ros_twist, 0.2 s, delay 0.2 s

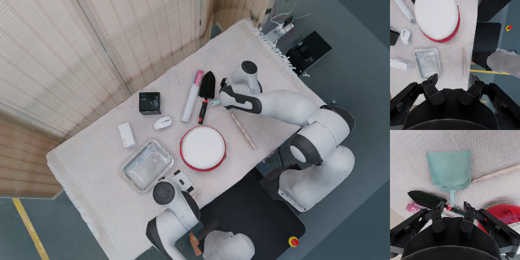R 569 -230 109, 10 22 -97, -91 42 0, 54. L 330 253 310, -1 0 -100, -100 -2 1, 85. Camera 284 174 1484, 17 -13 -98, -61 -79 0

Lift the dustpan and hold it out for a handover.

right_twist: {linear: {x: 0.002, y: 0.000, z: 0.007}, angular: {x: 0.00, y: 0.00, z: 0.00}}
right_gripper: {position: 0.054}
left_twist: {linear: {x: 0.000, y: 0.000, z: 0.000}, angular: {x: 0.00, y: 0.00, z: 0.00}}
left_gripper: {position: 0.085}
